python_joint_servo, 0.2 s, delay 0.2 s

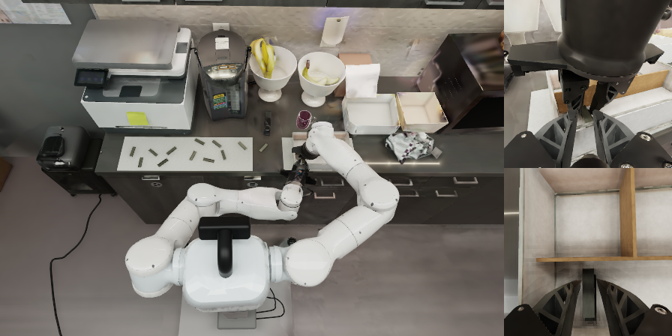R joints 10 -32 -24 -84 138 50 -37, 515 -313 22, 26 7 -96, -2 -100 -7, 15. L joints 28 -107 8 -70 -81 -1 68, 463 -293 62, 88 -35 -33, -37 -93 1, 16. Camera -158 -44 1167, 48 -3 -88, -3 -100 2
right.servo_j([0.168, -0.563, -0.417, -1.463, 2.416, 0.876, -0.653])
right.gripper.move(0.015)
left.servo_j([0.492, -1.869, 0.142, -1.219, -1.421, -0.019, 1.184])
left.gripper.move(0.016)

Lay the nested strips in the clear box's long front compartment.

right.servo_j([0.187, -0.572, -0.461, -1.458, 2.406, 0.861, -0.622])
right.gripper.move(0.030)
left.servo_j([0.515, -1.865, 0.125, -1.219, -1.401, 0.003, 1.180])
